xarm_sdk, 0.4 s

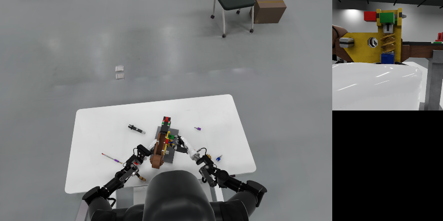R 391 -36 175, 14 97 19, 99 -15 1, 22, tips -57 133 184, -65 175 195, -55 135 143, -77 133 138, -98 136 136. L 397 -17 113, -7 -100 -1, 100 -7 0, 10, tips 23 140 188, 29 170 200, 30 137 150, 52 135 148, 72 138 148. Camera 2 -7 1229, 50 -1 -87, -6 -100 -2
right.set_servo_cartesian([391.3, -36.3, 175.4, 2.5, -79.1, -101.0])
right.set_gripper_position(217)
right.move_thumb(-57.3, 133.1, 183.9)
right.move_index(-64.8, 174.6, 195.2)
right.move_middle(-54.9, 134.7, 143.2)
right.move_ring(-77.2, 133.3, 137.7)
right.move_little(-97.7, 136.4, 135.6)
left.set_servo_cartesian([397.4, -16.6, 112.9, 173.3, 89.2, 79.3])
left.set_gripper_position(101)
left.move_thumb(22.9, 139.8, 188.5)
left.move_index(28.7, 170.0, 200.0)
left.move_middle(29.7, 136.9, 150.5)
left.move_ring(52.1, 134.6, 147.7)
left.move_little(72.3, 137.5, 148.2)

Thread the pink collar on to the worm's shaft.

right.set_servo_cartesian([391.1, -36.3, 175.5, 2.4, -79.0, -100.7])
right.set_gripper_position(0)
left.set_servo_cartesian([397.2, -16.6, 117.5, 181.4, 89.0, 87.3])
left.set_gripper_position(0)
left.move_thumb(23.0, 139.3, 188.9)
left.move_index(28.6, 169.7, 199.9)
